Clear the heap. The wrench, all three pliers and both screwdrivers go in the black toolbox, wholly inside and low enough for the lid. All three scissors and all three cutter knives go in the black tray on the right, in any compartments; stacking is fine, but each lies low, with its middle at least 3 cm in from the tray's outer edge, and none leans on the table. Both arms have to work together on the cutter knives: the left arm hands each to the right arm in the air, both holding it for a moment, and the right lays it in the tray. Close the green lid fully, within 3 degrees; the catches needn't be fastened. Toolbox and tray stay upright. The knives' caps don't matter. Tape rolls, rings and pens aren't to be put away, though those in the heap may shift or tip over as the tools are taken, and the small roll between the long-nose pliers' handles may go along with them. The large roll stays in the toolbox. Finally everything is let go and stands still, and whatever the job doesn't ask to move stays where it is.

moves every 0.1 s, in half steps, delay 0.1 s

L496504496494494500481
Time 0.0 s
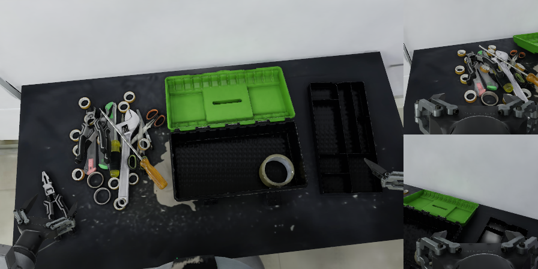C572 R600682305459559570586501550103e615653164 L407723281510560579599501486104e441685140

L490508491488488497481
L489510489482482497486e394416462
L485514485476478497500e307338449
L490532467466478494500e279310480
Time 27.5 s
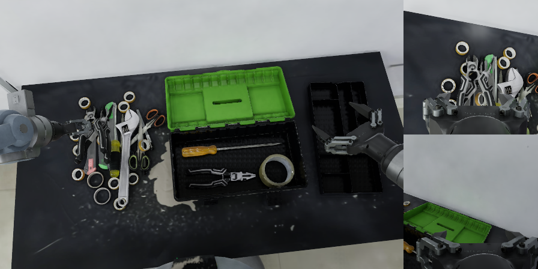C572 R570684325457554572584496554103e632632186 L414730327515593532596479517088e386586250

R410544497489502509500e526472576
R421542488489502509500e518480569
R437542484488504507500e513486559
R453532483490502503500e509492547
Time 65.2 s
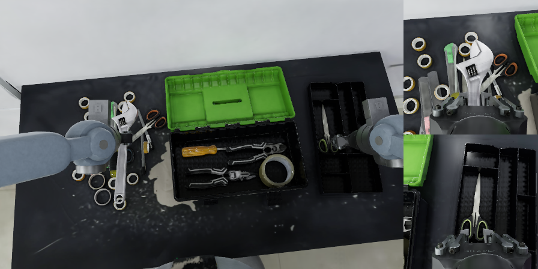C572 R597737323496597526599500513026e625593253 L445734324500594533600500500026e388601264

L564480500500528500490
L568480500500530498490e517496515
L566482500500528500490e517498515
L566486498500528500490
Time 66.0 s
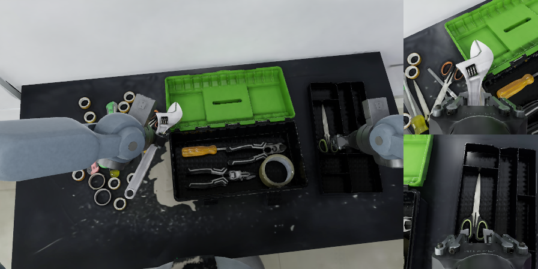C572 R597737323496597526599500513026e625593253 L472727323513595530591500458026e399597272

L568496502500530500490
L566500502500530500490
L566500502500530500490
L566502502500530500490e555486525
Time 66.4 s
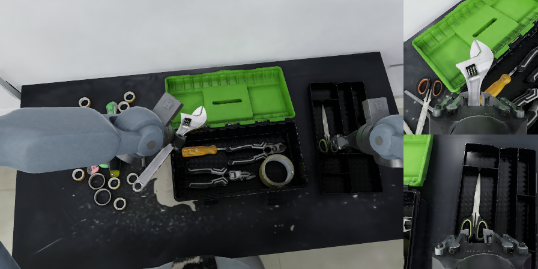C572 R597737323496597526599500513026e625593253 L487727322520595526579500439026e407596277

L566502502500528498490e559486523
L562500505500528500490
L560500507500528502490
L568500506500528500490
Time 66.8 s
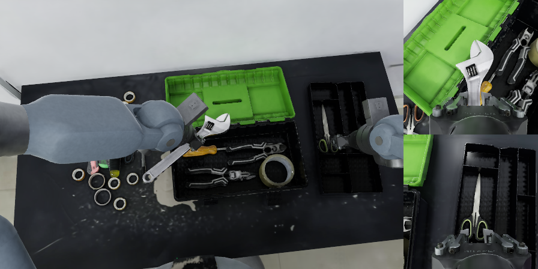C572 R597737323496597526599500513026e625593253 L500727321525595520563500422026e417595282

L568500502500528498490
L566500504500528498490
L566502504500528500490
L568502504500528500490
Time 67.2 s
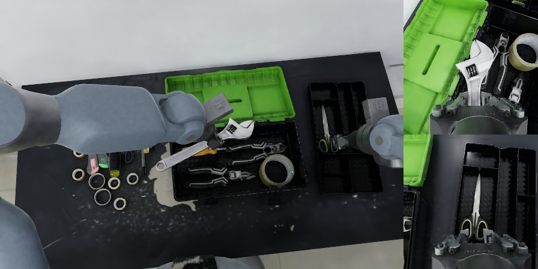C572 R597737323496597526599500513026e625593253 L516727321529595513542500409026e428597286

L568500504500528500490
L566502506500526500490
L568506506500524500490
L560522505500522500490
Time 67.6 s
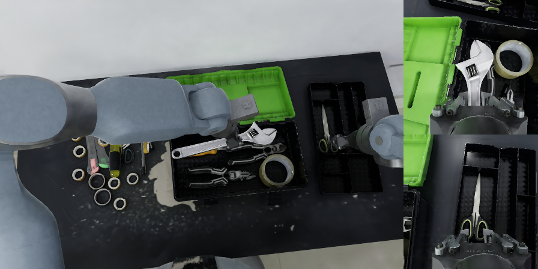C572 R597737323496597526599500513026e625593253 L529728320531595507524500403026e438600289

L552534505500518498490
L528552504498508498490
L512560501
L502554502
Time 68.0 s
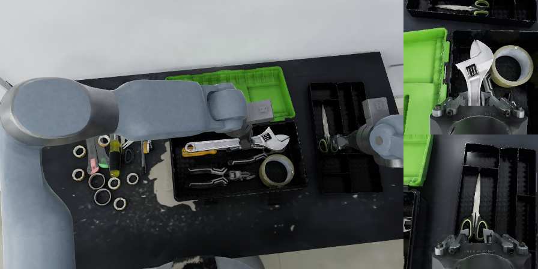C572 R597737323496597526599500513026e625593253 L537736320532595504513500401026e441612294

L502542500
L502520504500498498514
L502506502500498498510
L500500502500500500508
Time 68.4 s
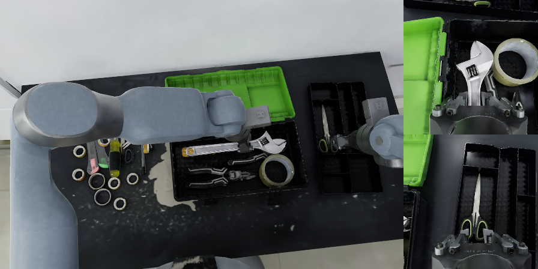C572 R597737323496597526599500513026e625593253 L537743320532595504513500401030e441620295

L496506498
L496506500
L496506498
L496506496
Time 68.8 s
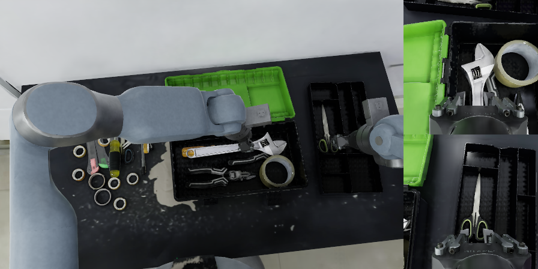C572 R597737323496597526599500513026e625593253 L538742321532595504513500401035e441620295

L496490496
L496472496
L496444498
L494430498e499428484
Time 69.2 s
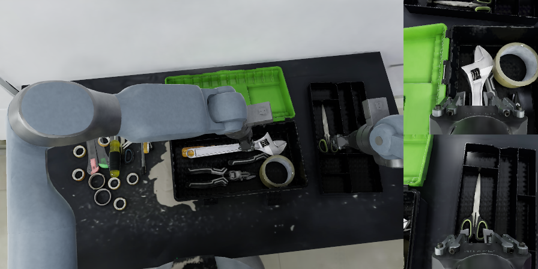C572 R597737323496597526599500513026e625593253 L537736321532595504513500401035e440615294

L490442497500500500516e503430484
L482464497502500502516
L484488493498500502511
L492498496
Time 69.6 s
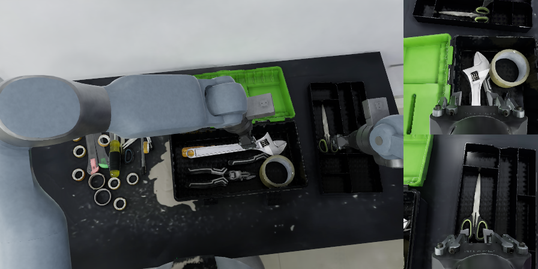C572 R597737323496597526599500513026e625593253 L536727321532595504513500401049e439606292

L496504498
L496504500
L496504500
L496504500
L496504500
L496504500
L496502500
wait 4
L492502504500496498500e492498500
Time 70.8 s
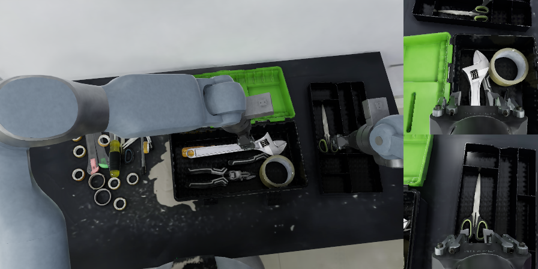C572 R597737323496597526599500513026e625593253 L535727320532595504513500401050e438605291

L471502514502488496500e474492495
L440500529504476492500e451482485
L410498539505464490500e427474476
L377498543505452490500e412470467
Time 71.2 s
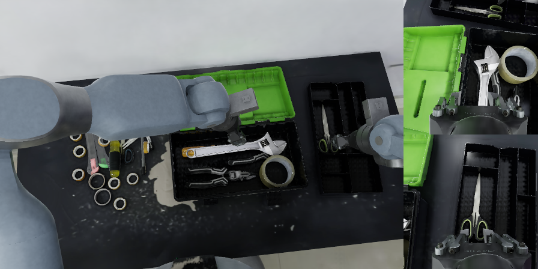C572 R597737323496597526599500513026e625593253 L526727326535593510527501404050e431603289

L354498540505440488500e400468454
L330500529505430490500e393470442
L311504508502422494500e394476434
L303508479498418496500e396480426
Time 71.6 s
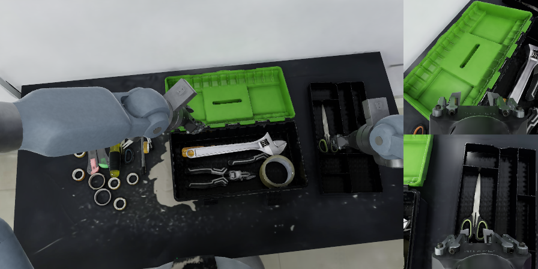C572 R597737323496597526599500513026e625593253 L493726336532590531570501428050e410598279

L303516449494418498500e402486420
L316520420490420501500e414494421
L345522399486428503500e428500426
L382520397486442501500e441504437
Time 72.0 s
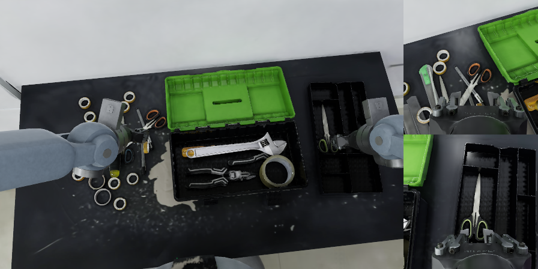C572 R597737323496597526599500513026e625593253 L451730325508591540598499482050e391596264

L417516411488458501500e459504450
L455510441492474502500e478502471
L487502477496490500500e493500490
L500498496
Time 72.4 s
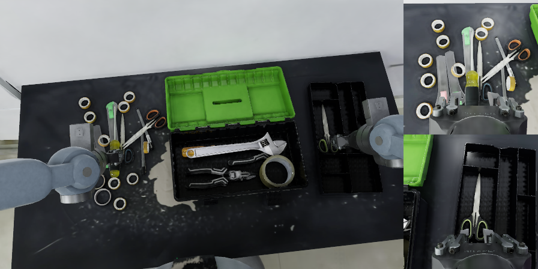C572 R597737323496597526599500513026e625593253 L436733310497594534600500510050e383596255

hold
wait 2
L498520506
L497542512500498500500
L493560518
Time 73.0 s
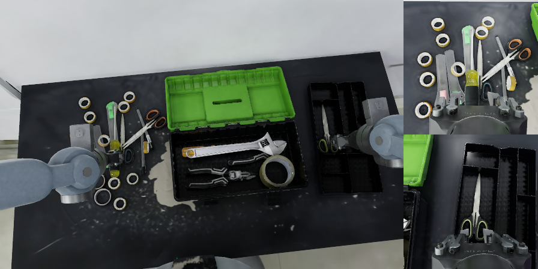C572 R597737323496597526599500513026e625593253 L436736310497594533599499510050e383598256

L495564522500498502500
L495556520e506548532
L499546518e501544522
L497526510500498500460
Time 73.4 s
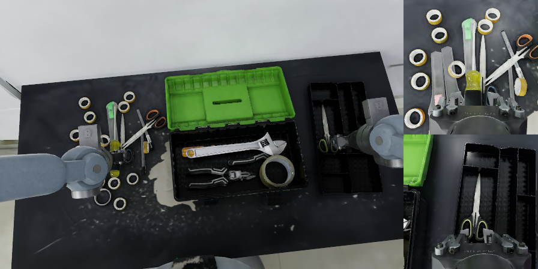C572 R597737323496597526599500513026e625593253 L435747314496594533599500511050e385606264

L500508504502500500460
L502500504502500500461
L502500500500500500470
L502500498500500500470
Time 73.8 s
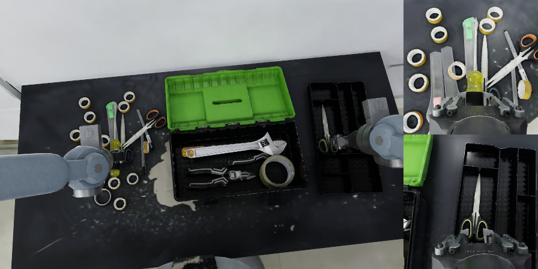C572 R597737323496597526599500513026e625593253 L435749315496594534599500512031e385608264

L502500500500500500470
L500482500
L500464500
L502442502
L502430500
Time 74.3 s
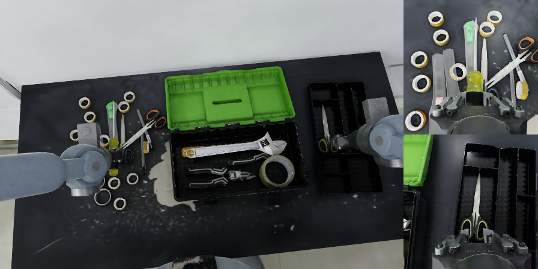C572 R597737323496597526599500513026e625593253 L434745314496594533599500512031e384605262

L504438502
L504452502
L502476500e485500479
L502490502e489508489
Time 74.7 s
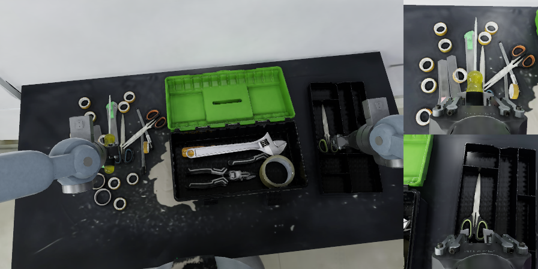C572 R597737323496597526599500513026e625593253 L434734315496594533599500512031e382599256

hold
hold
hold
L516498499500508500490
L528494498500516500490
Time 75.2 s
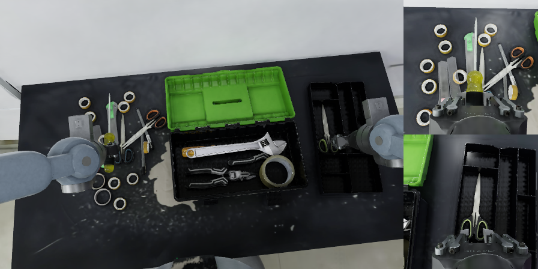C572 R597737323496597526599500513026e625593253 L435733315496594534599500510031e381600255

L546488497500526498490
L556484497502534498490
L560484497502536500490
L560486493500536500490
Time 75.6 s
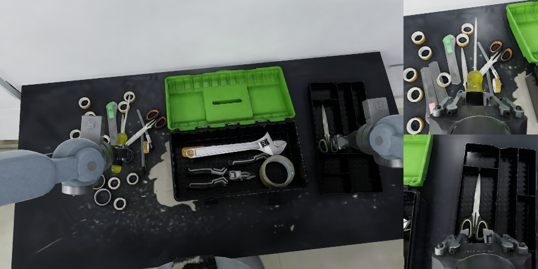C572 R597737323496597526599500513026e625593253 L444731314504594534600499491031e383598256

L558488497502538498490
L556490497502538500490
L556492495500536500490
L558492497502536498490
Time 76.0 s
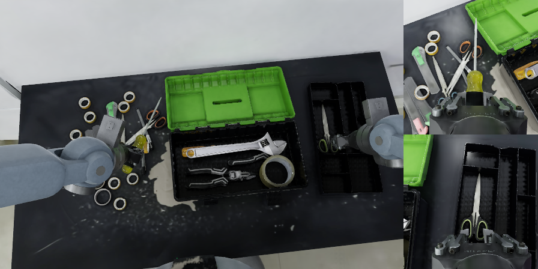C572 R597737323496597526599500513026e625593253 L457729312513594532593499464031e387596260

L554494501502536500490
L554498499500536500490
L554498501502536500490
L552500499502536500490
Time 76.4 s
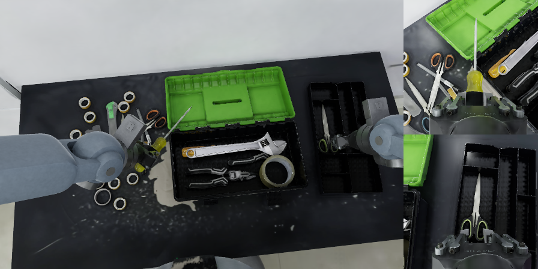C572 R597737323496597526599500513026e625593253 L469728311522594527580499439031e392594264

L556502497500536500490
L554502499500536500490
L556502501502536498490
L556502501502534498490
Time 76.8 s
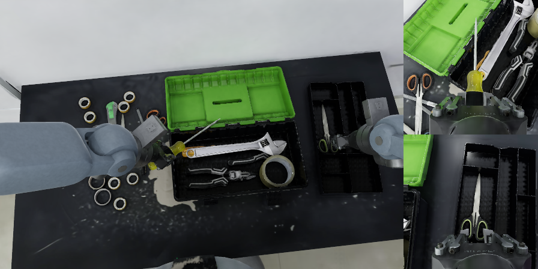C572 R597737323496597526599500513026e625593253 L481728310529593521560499420031e399593270

L556502499500536500490e558482531
L556500501500536500490e564480532
L556500505504536500490
L558502505504536500490
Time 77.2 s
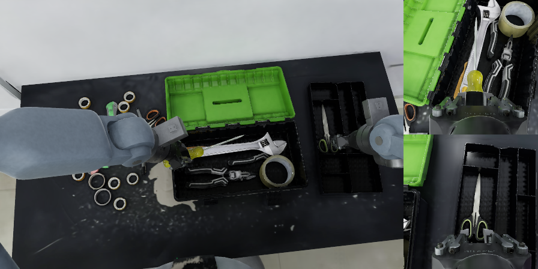C572 R597737323496597526599500513026e625593253 L493729308534593512536499407031e410592276

L560512499500534498490
L558520503500530498490
L536540504502518500490
L518556505502508500490e502562528
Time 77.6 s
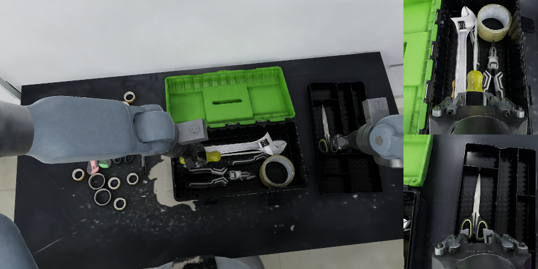C572 R597737323496597526599500513026e625593253 L505733308537593504512500401031e419596283

L502554502e485564521
L504542502
L504518506500498498514
L502506504500500498511
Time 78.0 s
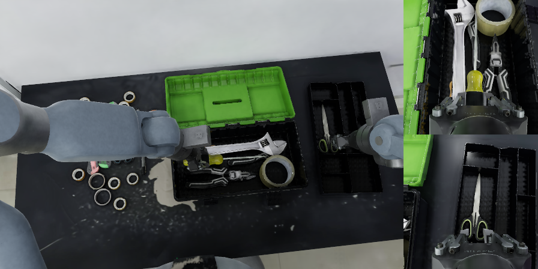C572 R597737323496597526599500513026e625593253 L506741308536593503511499401031e419604286

L500500504500500500509
hold
hold
hold
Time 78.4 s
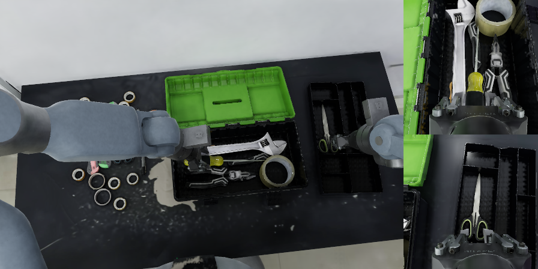C572 R597737323496597526599500513026e625593253 L506742308537593503511499401041e419604286

hold
L500484500
L500468500
L500444500e475472479
L496432498e471462472
L494442500502500498515
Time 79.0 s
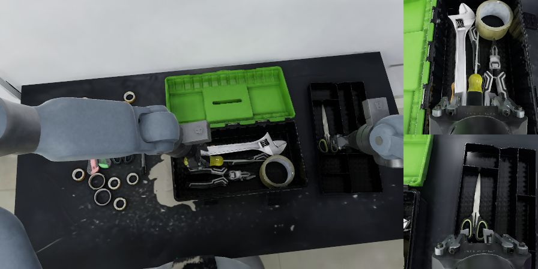C572 R597737323496597526599500513026e625593253 L505734308536593503511499401041e417600284

L490460497502502498515
L492482494500502500510
L496494498
hold
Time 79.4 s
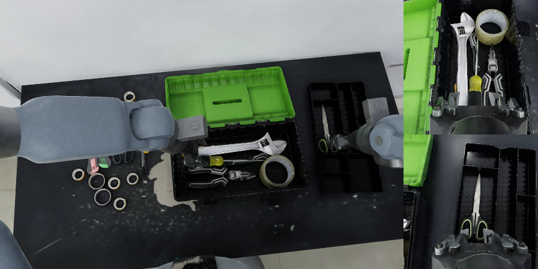C572 R597737323496597526599500513026e625593253 L504727308537593504510500401055e413595280

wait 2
L490500505494494496500
L479498513490488493500
L464498530487480489500
L458498536483476485500
